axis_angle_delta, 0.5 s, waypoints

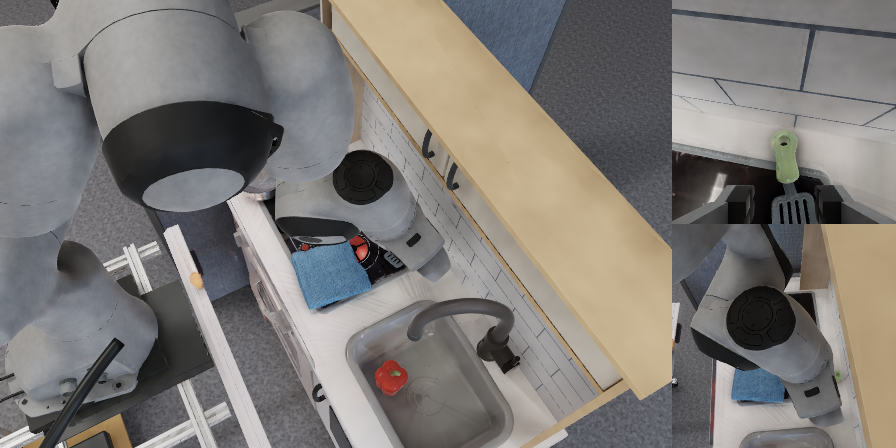R 478 -73 52, 36 7 -93, 18 -98 -1, 34. Camera 163 -432 893, 24 44 -86, 88 -47 0

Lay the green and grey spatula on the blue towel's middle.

position: 1.6 0.2 -3.7; rotation: -0.17 -0.96 -0.23 1.1; gripper: 3.4
